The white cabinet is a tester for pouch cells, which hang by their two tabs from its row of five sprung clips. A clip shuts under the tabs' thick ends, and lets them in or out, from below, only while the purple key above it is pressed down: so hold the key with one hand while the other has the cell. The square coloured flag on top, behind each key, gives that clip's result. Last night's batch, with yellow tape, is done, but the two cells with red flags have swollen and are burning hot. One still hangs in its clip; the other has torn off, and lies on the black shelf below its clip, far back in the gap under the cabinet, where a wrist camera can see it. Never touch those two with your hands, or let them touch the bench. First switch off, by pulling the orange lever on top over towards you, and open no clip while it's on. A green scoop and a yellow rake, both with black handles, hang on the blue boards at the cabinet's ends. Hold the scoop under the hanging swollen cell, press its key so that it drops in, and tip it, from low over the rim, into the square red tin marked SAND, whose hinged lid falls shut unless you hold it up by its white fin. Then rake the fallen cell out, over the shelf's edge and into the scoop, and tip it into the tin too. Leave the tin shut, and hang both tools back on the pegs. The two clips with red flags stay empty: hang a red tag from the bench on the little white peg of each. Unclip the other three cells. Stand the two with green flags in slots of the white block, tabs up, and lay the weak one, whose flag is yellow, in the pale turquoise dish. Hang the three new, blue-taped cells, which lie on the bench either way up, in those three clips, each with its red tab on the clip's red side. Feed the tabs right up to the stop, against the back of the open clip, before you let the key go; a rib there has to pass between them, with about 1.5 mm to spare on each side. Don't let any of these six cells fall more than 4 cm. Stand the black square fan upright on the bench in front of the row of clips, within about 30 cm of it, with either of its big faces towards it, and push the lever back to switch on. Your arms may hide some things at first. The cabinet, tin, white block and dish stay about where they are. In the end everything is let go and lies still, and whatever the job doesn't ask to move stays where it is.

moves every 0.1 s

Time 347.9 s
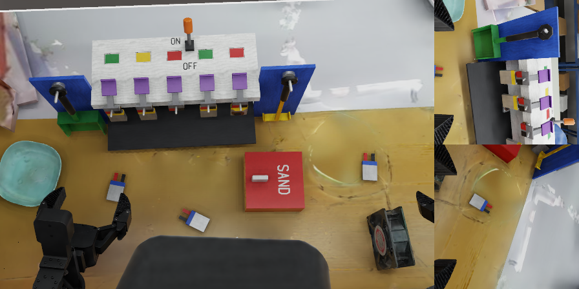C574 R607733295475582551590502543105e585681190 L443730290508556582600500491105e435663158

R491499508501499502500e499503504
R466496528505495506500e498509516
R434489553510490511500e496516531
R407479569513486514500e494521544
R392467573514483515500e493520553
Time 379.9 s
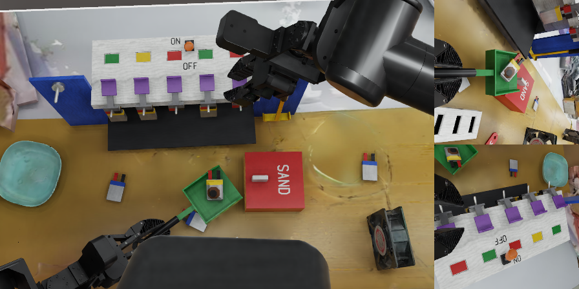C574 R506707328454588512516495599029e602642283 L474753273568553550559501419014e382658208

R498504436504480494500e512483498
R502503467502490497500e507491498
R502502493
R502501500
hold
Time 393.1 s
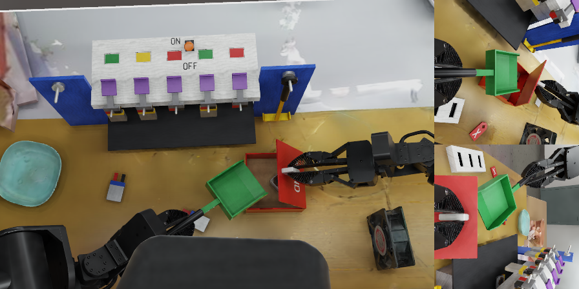C574 R537741300408540498497500600010e619656253 L486735274558570542558501419014e379653221

L485512497503500496490
L485511498503499496490
L485511497503499496490
L485511497504500495490
L485512497504500495490
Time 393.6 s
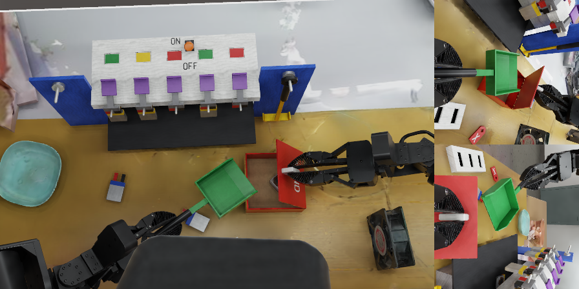C574 R537741300408540498497500600010e619656253 L480738274565560547559500419014e376648218

L485513497503500496490
L486512499503500497490
L486511500503501497490
R495503500500500494491 L488510502502502497490
R490506500501500488491 L489511504
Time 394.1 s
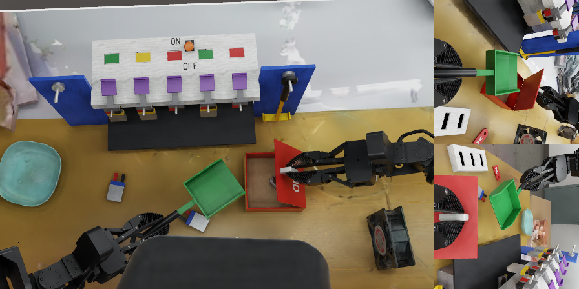C574 R535741300410545498498500600010e620654253 L474743274569554548557500418014e377648216

R489506499501500485491 L490510507501502500490
R490507497501500485491 L491509509501504500490
R490508497500499485491 L491509511501504501490
R491508497500499485491 L491509512501503501490
R491509497501499485491 L492508512500503501490
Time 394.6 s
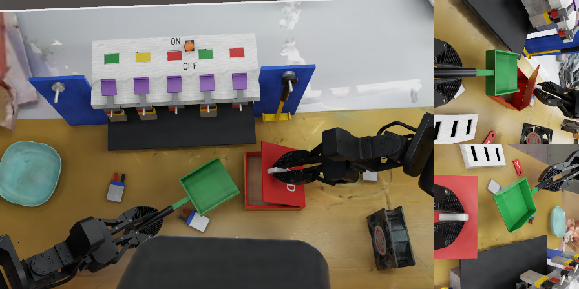C574 R530745301426567499498500600010e623647255 L471747278572554543551500414014e378651218

R491509497501499485491 L491509511500504501490
R491510497501499485491 L491509512500504501490
R492510497501499485491 L491509512500503501490
R492511497501499485491 L491508512501503501490
R493511497501499485491 L491509511501504501490
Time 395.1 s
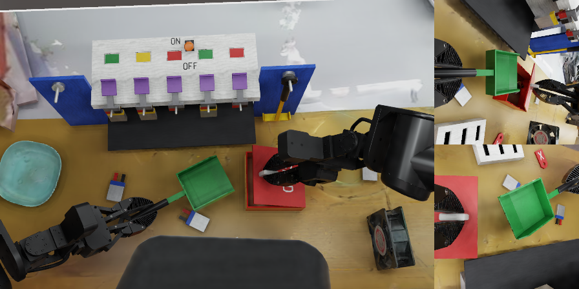C574 R527751301446584499499500600010e618647262 L467751283575554538545500411014e379653220

R493512497501499485491 L491510511500504501490
R494512497501499485491 L492509512500504501490
R494513497500499485491 L492508513501503501490
R495513498500499485491 L491508513501503501490
R496513498501499485491 L491509511500504501490
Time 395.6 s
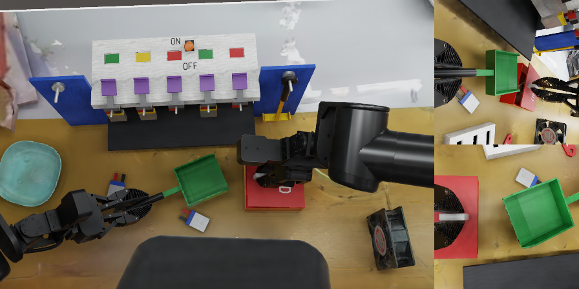C574 R524756301470595500498500600010e607652273 L464756287577555532538500408014e381657222

R497514498501499485491 L491509512500504501490
R498509498500499491491 L491509512500503501490
R500504499 L491509512501503501490
R504503499 L491509511501504501490
R505503500 L491509512500504501490
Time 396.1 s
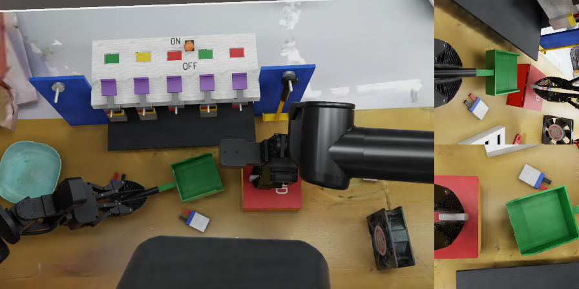C574 R522759300479598499497500600010e599655278 L461760292579556526531500405014e384662226

R505503500500501499520 L491508512500503501490
R505503500500501499520 L491508512501503501490
R505503499500500499518 L492509511500504501490
R505504497499500498508 L492509511500503501490
R505504497 L494505509
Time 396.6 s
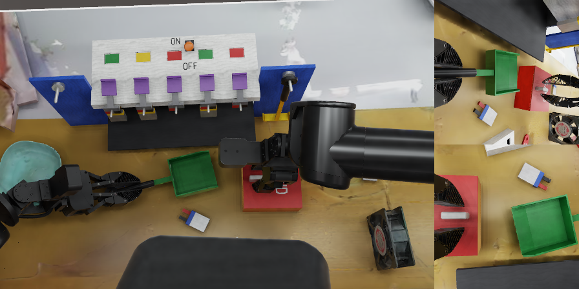C574 R522758301479598500498500600029e600655278 L458764296580557521525500403014e388666230

R505499498 L495504507500501501490
R506495499 L497503506
R505493499 L497503507
R505494499 L497503506500501500490
R505497498 L498503505
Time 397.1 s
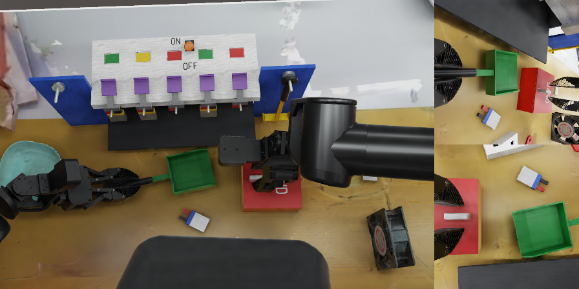C574 R522755301479598499498500600029e600654278 L457765299580557519523500403014e390668232

R506497499 L498501506
R506497498 L498501505
R505497499 L498501505
R505498499 L499501505
R506498499 L499500505
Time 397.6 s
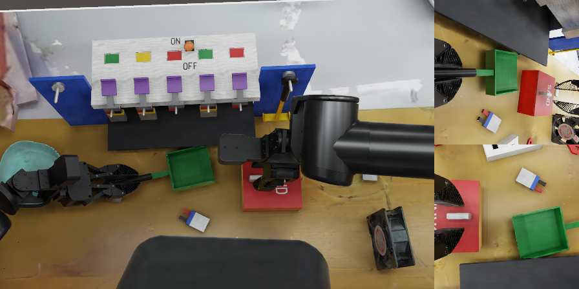C574 R522752301479598500498500600029e601653279 L456765301580557519523500403014e391668233

R506498498 L499500505
R505499498 L499501505
R505499499 L499501504
R506501499 L499500503
R506502499 L499500504
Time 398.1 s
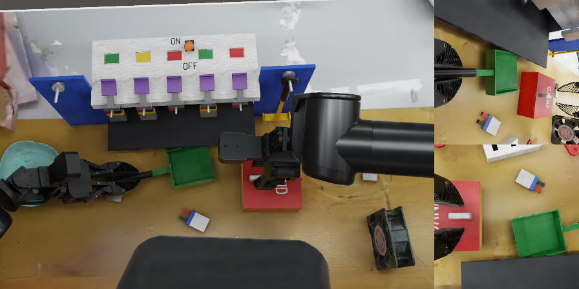C574 R522750301479598500498500600029e601652279 L456765302580557519523500403014e391669234

R506503498 L499501504
R505503498 L498501505
R505503498 L498501505
R505503498 L499500506
R505503498 L499500506
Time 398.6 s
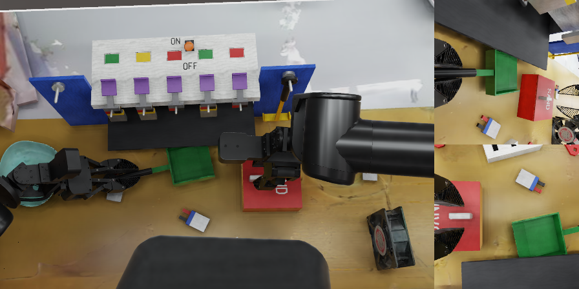C574 R522750301479598500498500600029e601652279 L456766304580557519523500403014e392670235

R505504498 L499500506
R504503498 L499501504
R503503499 L499501502
R503502499
R503502499
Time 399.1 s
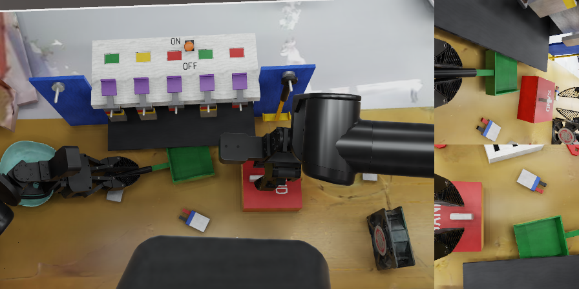C574 R523751300480598499498500600029e601652279 L456766305580557519523500403014e393670235

R503502499
R502502499
R502502499
R502502499
R502502499
R502502499
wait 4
R498499501501500501500e501501499
R492498503501499503500e502503497
R483494506501498507500e503506494
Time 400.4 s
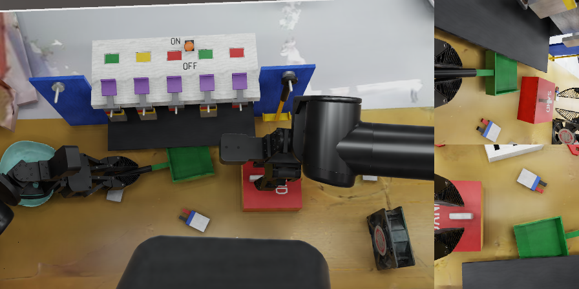C574 R521751301478598500497499600029e601653277 L456766305580557519523500403014e393670235

R475491508501496510500e504509491
R473489510502495511500e505511488
R473487510503494512500e505513486
R477485511504492511500e507514484
R483484511505491509500e507515482
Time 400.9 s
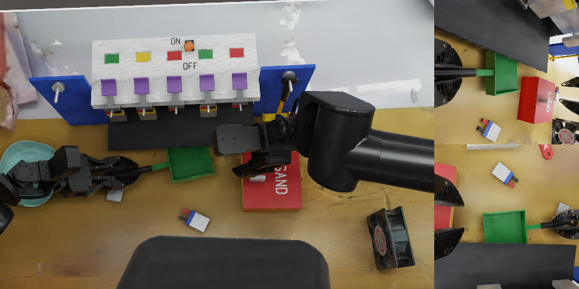C574 R510745307461592502485491598029e604659271 L456766305580557519523500403014e393670235

R490485510506490507500e507515480
R499487508506489505500e509514478
R508490506506488501500e509512478
R517494506507488497500e508511478
R524498504507489495500e508510478
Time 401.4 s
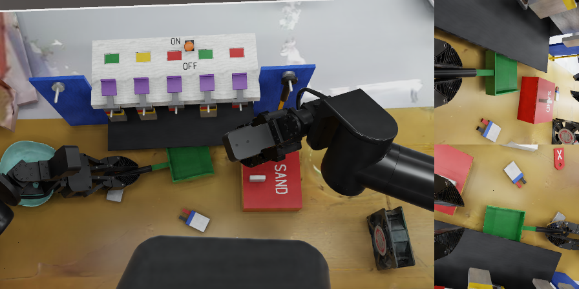C574 R513740311460591505464479591029e607665261 L456766305580557519523500403014e393670235

R530502502506490492500e508508479
R534504502505491490500e507506482
R532504502504492490500e506504484
R530504502503494491500e506503486
R524503501503496493500e504502489
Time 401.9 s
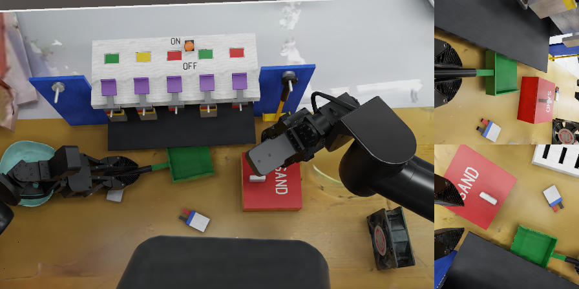C574 R529742311476597507447481583029e610668253 L456766305580557519523500403014e393670235

R515502501502498496500e503501493
R505500499e501500497
hold
hold
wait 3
R499499502501499500500e499501500
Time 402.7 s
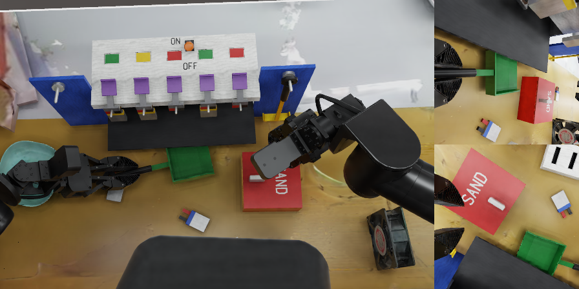C574 R532742311478597508446481582029e610668251 L456766305580557519523500403014e393670235

R497496505505495499500e499502499
R493492510510491499500e499503497
R489488512514486498500e499504495
R488485514518482497500e499505493
R489484513520480495500e499506491
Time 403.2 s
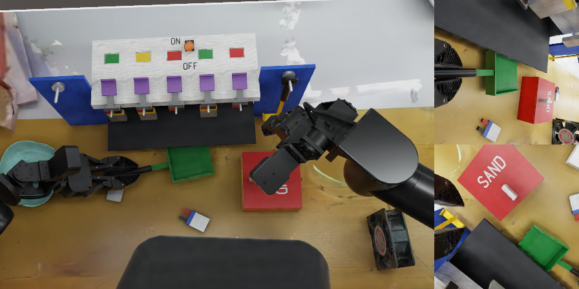C574 R529737318480594526427468560029e610670249 L456766305580557519523500403014e393670235

R491484512521479492500e499506490
R493484511522478490500e498506490
R496484510522478488500e499506489
R502487508520480486500e499506489
R505489508518482484500e498506490
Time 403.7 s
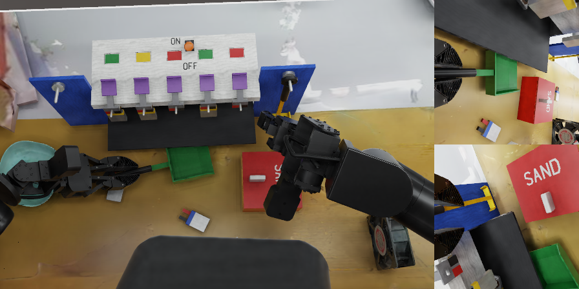C574 R529729324487583554404475515029e609672244 L456766305580557519523500403014e393670235

R509491508516485484500e498505490
R510493507514487485500e498505491
R511495505511490486500e499504492
R509496503507494489500e499503495
R505497502504497494500e499502497
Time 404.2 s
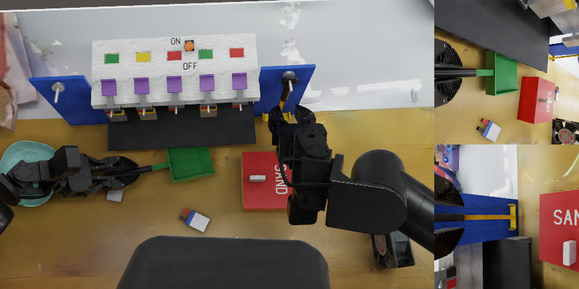C574 R535726327496573568400500495029e609674241 L456766305580557519523500403014e393670235

Re500501498
hold
hold
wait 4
R499500504
R499500507
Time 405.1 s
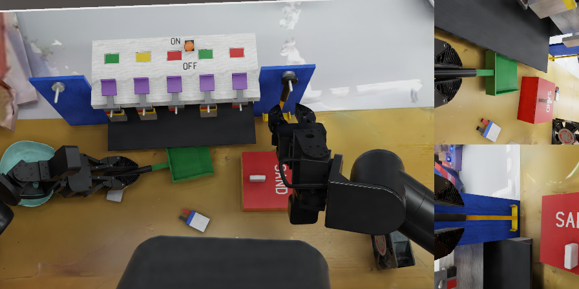C574 R535726328496573569400500494029e608674241 L456766305580557519523500403014e393670235

R499500509
R500500509
R499500508
R500500508
R499500507
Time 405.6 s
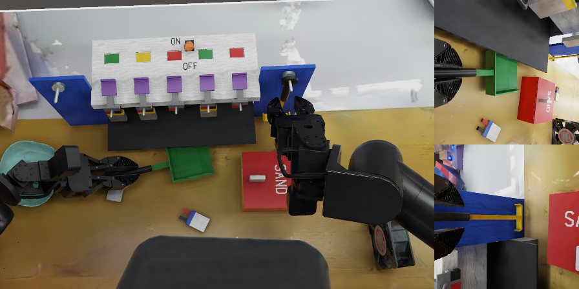C574 R534726332496573569400500494029e607675243 L456766305580557519523500403014e393670235

R500500504
R500500504
R500500504
R500500505
R500500505
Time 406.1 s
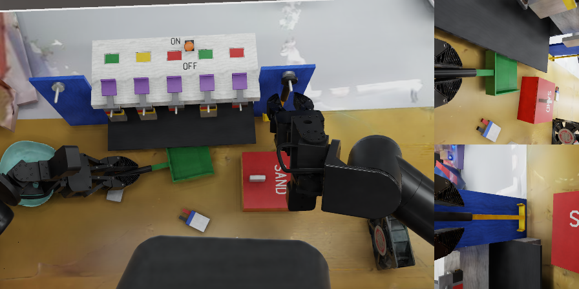C574 R534725334496573569400500494029e606675244 L456766305580557519523500403014e393670235

R500500505
R500500503
R500500503
R500500504
R500500505
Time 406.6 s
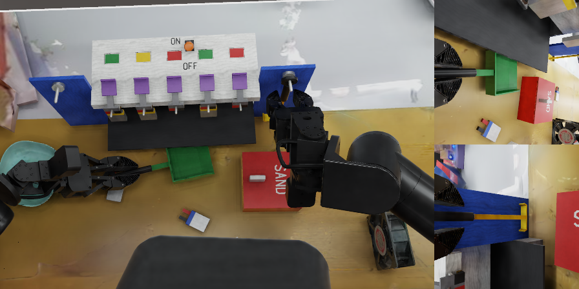C574 R534725335496573569400500494029e605675245 L456766305580557519523500403014e393670235

R500500504
R500500504
R500500504
R500500505
R500500504
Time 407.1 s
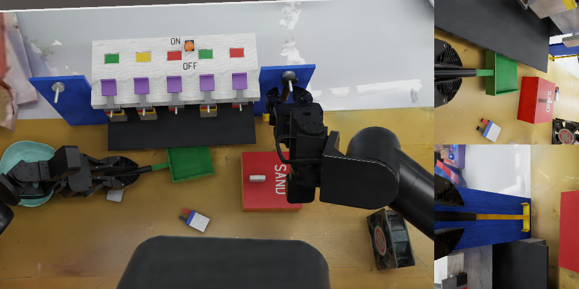C574 R534725337496573569400500494029e605675246 L456766305580557519523500403014e393670235

R501500502
hold
R501501500500500500471
R501501500500500500471
R501501500500500500479
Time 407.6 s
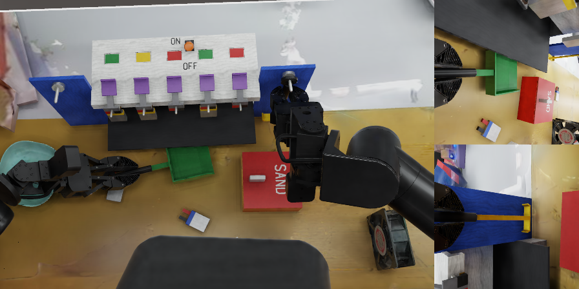C574 R534725337496572569400500494014e605675246 L456766305580557519523500403014e393670235

R501500500500500500487
R500500500500500500487
R500501500500500500487
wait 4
R501498497
R501496494
R501494490
R501494488
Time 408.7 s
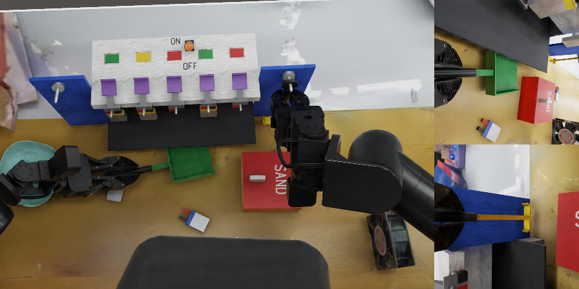C574 R534724334496572569400500494014e606675245 L456766305580557519523500403014e393670235

R502494487
R502494487
R502494487
R502494488
R501496492
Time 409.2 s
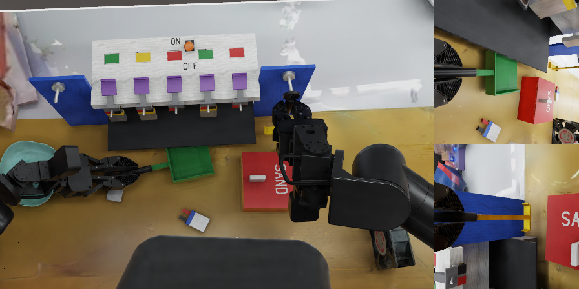C574 R534722328496573569400500494014e608674242 L456766305580557519523500403014e393670235

R502494493
R502492491
R502489490
R501488491
R501489495
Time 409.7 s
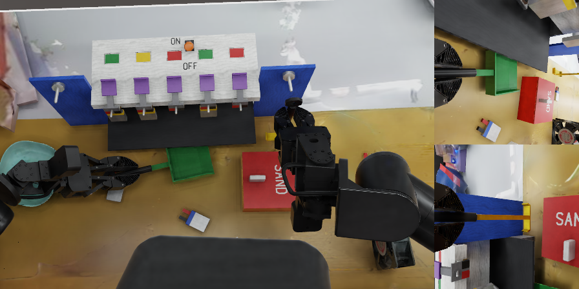C574 R534718324496573569400500494014e610673240 L456766305580557519523500403014e393670235

R501488496
R501486496
R501484496
R501488498
R501493500
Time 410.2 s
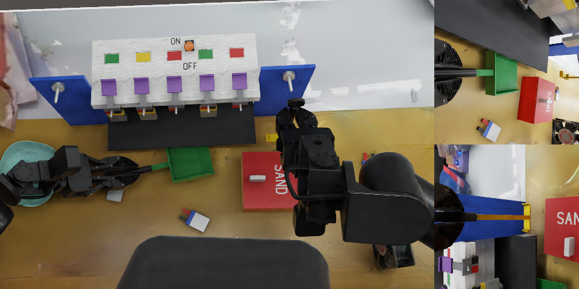C574 R535713321496573569400500494014e611671240 L456766305580557519523500403014e393670235

R501497501
R501498501
R501498501
R501498501
R501498501
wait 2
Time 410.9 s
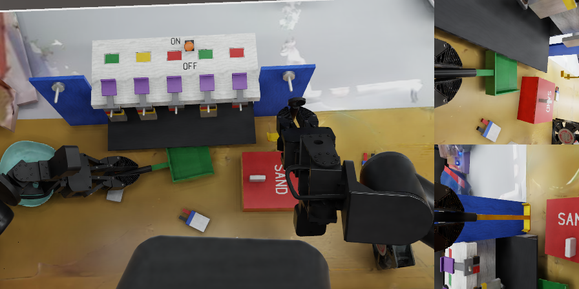C574 R535712322496572569400500494014e612671240 L456766305580557519523500403014e393670235

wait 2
R495503498498500503490e500500500
R484510492492499511490e501499498
R471516486486499520490e503498496
R465515484483502527490e505497493
R463510486482505531490e506497492
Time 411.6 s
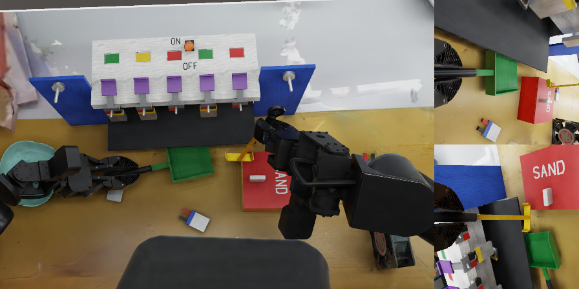C574 R521716316469578554406465496014e613670239 L456766305580557519523500403014e393670235

R468504493483508532490e506496492
R477498502486510529490e506496492
R488497507490509522490e505497494
R495498507494507513490e503498496
R500501504497503504490e501499498
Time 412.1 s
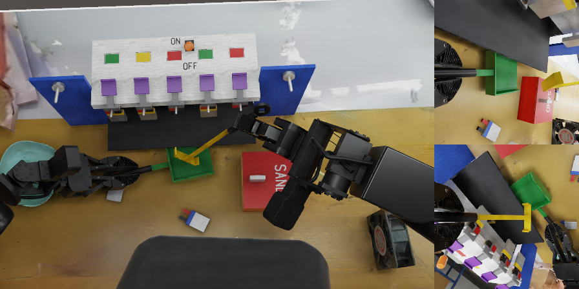C574 R511715317445569547428433516014e615669236 L456766305580557519523500403014e393670235

hold
hold
hold
hold
R497501497499501503490e500501497
R488504488495501508490e499503493
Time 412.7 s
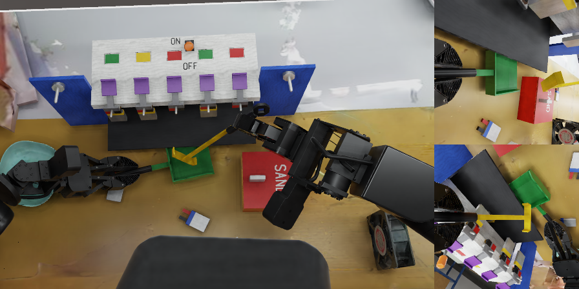C574 R510715317443568546430430517014e614669235 L456766305580557519523500403014e393670235

R477508477488502515490e496507489
R469510468482505522490e494510484
R466510465478509527490e493511478
R467511464475512530490e492511474
R473513469473517530490e490511471
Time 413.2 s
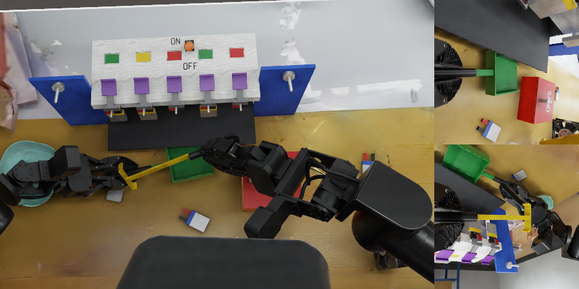C574 R494717303421548537474417550014e611674226 L456766305580557519523500403014e393670235

R483519474471522528490e490510468
R492527477470525525490e489508466
R502538478470528521490e489506465
R510546477471529516490e489504465
R515552472473527510490e490502467
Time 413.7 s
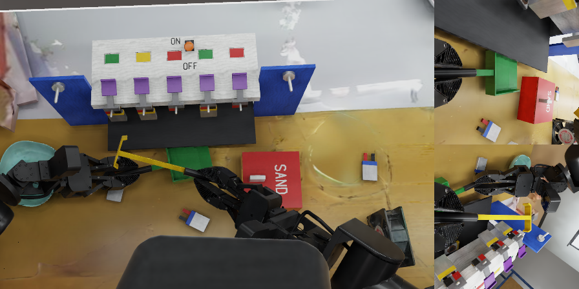C574 R493732295426536557537452579014e605677211 L456766305580557519523500403014e393670235

R517551468475524506490e491500471
R516546467479520503490e493499476
R513536471484514501490e494498482
R508523480490508500490e496499488
R503510490496503499490e498499495
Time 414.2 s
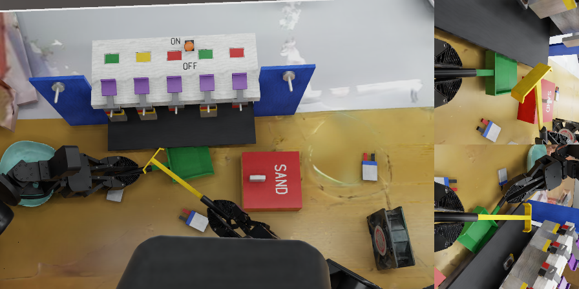C574 R499749283440549563561476576014e602677202 L456766305580557519523500403014e393670235

R500503496
R499500498
hold
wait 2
R500499503500503501490e498501500
R500499514498510502490e491506499
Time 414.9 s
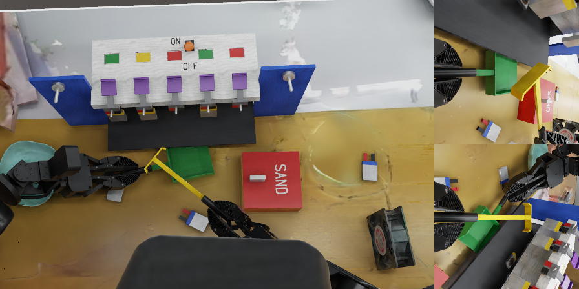C574 R499749284443550565564477573014e600678202 L456766305580557519523500403014e393670235

R500501524494519504490e481513499
R498501528491525505490e472518500
R495502524489527505490e466520502
R490502516487526504490e463519504
R485502507486522503490e462518505
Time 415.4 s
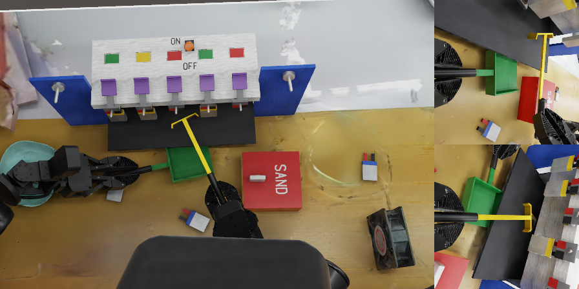C574 R499752294472561574591494540014e586686203 L456766305580557519523500403014e393670235

R481499500487516502490e465514506
R482497496490511502490e472510505
R487496497494506501490e483506504
R493498498497502500490e492503502
R498499500
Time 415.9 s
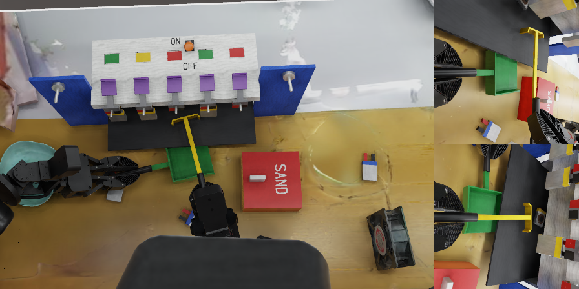C574 R493751293481570569596500527014e576690205 L456766305580557519523500403014e393670235

hold
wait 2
R498500504
R497501507
R496501510
R496502509
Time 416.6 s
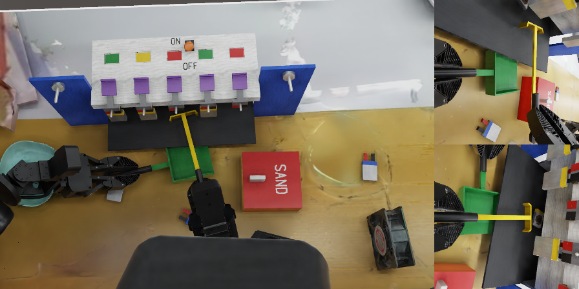C574 R492751296480570569596500527014e574691207 L456766305580557519523500403014e393670235

R496501510e499504515
R497501510e500504517
R497500512
R496501510500500500490
R496501511
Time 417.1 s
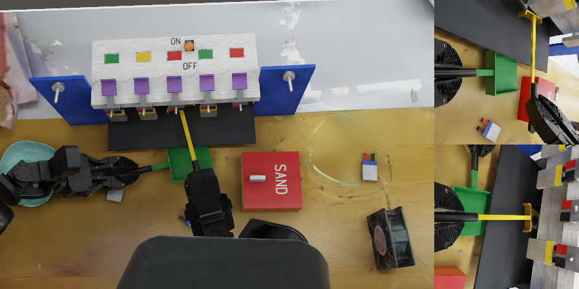C574 R490752301480570569596500527014e573692213 L456766305580557519523500403014e393670235

R497501514
R498500516e498503520
R498500516e500502522
R498499517
R497500515
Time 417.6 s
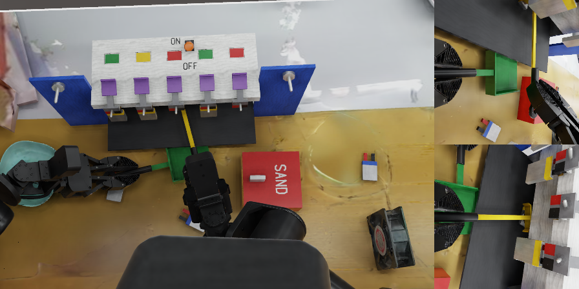C574 R489752308480570569596500527014e573693220 L456766305580557519523500403014e393670235

R497501515
R498501516e498501519
R498500516e499500521
R498499517
R497500516
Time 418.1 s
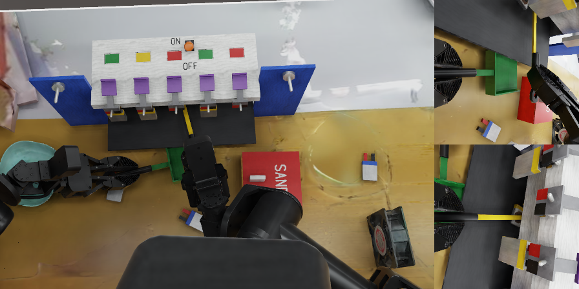C574 R488752315480570569596500527014e571693227 L456766305580557519523500403014e393670235

R497500515
R498500514
R498500513e499498518
R498501510e501498519
R499500510
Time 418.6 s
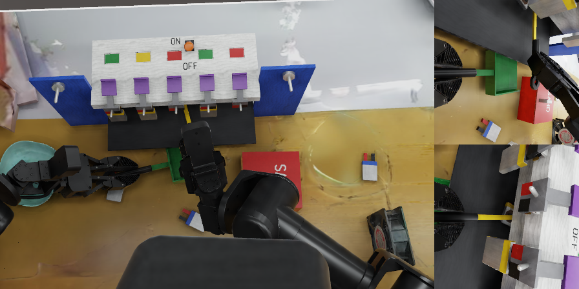C574 R487752321480570569596500527014e571693234 L456766305580557519523500403014e393670235

R499500505
R499500502
R499504500499500500490
R500508500
R500509500498500499490
